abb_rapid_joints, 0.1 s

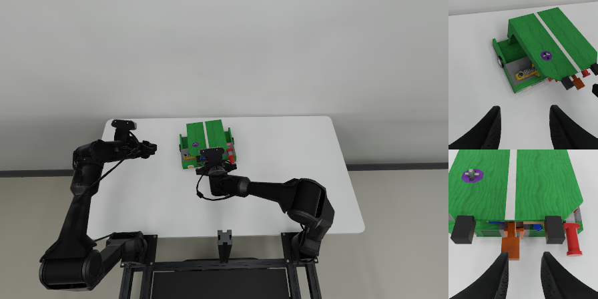R joints 66 104 -69 -52 47 90, 283 17 177, 67 9 -74, 14 -99 1, 25. L joints 1 62 -61 -24 60 20, 278 236 316, 54 -34 -77, -28 -93 22, 37. Camera -126 -9 991, 50 -1 -87, -2 -100 1
T_ROB_R: MoveAbsJ [66.1,104.0,-68.5,-52.4,47.5,90.1], vmax, fine, tool0;
T_ROB_R: g_MoveTo 25.1;
T_ROB_L: MoveAbsJ [1.4,62.0,-61.2,-24.3,59.9,20.1], vmax, fine, tool0;
T_ROB_L: g_MoveTo 36.7;

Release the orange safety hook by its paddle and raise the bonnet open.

T_ROB_R: MoveAbsJ [69.6,109.3,-63.9,-70.3,45.6,111.8], vmax, fine, tool0;
T_ROB_R: g_MoveTo 25.6;
T_ROB_L: g_MoveTo 37.4;
